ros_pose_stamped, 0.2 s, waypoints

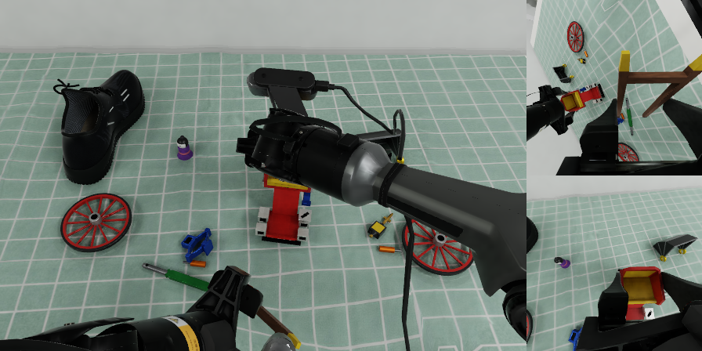R 438 2 110, 64 -10 -76, -16 -99 -1, 72. L 163 77 127, 41 -34 -85, -73 44 -53, 72. Camera 12 52 577, 63 -1 -77, -1 -100 1
right_pose: {position: {x: 0.4381, y: 0.0025, z: 0.1099}, orientation: {x: 0.935, y: -0.079, z: 0.345, w: 0.022}}
right_gripper: {position: 0.0720}
left_pose: {position: {x: 0.1626, y: 0.0772, z: 0.1265}, orientation: {x: -0.463, y: 0.842, z: -0.258, w: 0.103}}
left_gripper: {position: 0.0723}

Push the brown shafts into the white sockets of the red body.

right_pose: {position: {x: 0.4380, y: 0.0026, z: 0.1101}, orientation: {x: 0.935, y: -0.079, z: 0.344, w: 0.022}}
right_gripper: {position: 0.0316}
left_pose: {position: {x: 0.1642, y: 0.0783, z: 0.1274}, orientation: {x: -0.364, y: 0.884, z: -0.252, w: 0.149}}
left_gripper: {position: 0.0311}
